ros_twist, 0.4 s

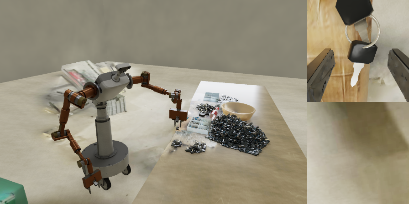R 412 -442 -475, 16 -1 -99, 1 -100 1, 84. L 836 201 25, -1 0 -100, -94 -33 1, 41. Base. Camera 1673 -1211 844, -58 74 -34, 78 62 0

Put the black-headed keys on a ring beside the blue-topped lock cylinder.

right_twist: {linear: {x: 0.000, y: 0.000, z: 0.000}, angular: {x: 0.00, y: 0.00, z: 0.00}}
right_gripper: {position: 0.084}
left_twist: {linear: {x: -0.001, y: 0.000, z: -0.028}, angular: {x: 0.00, y: 0.00, z: 0.00}}
left_gripper: {position: 0.042}
cmd_vel: {linear: {x: 0.000, y: 0.000}, angular: {z: 0.000}}
